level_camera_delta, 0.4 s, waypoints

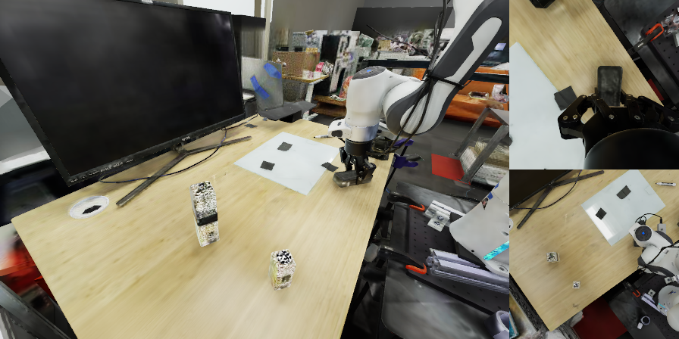R 362 399 575, 24 97 7, 29 0 -96, 49. Camera 424, 3 56 83, 100 -5 0

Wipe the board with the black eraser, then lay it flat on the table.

R498507499499500503530
